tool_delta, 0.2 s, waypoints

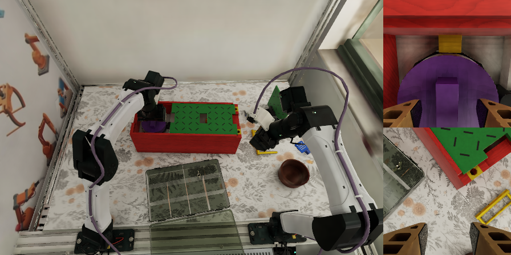R 224 643 378, -39 88 28, 60 1 80, 39. L -149 745 524, 0 97 25, 100 0 -1, 51. Camera 879, 1 84 54, 100 -1 0

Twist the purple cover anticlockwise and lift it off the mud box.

R500500500500500500501 L499500502501500499499
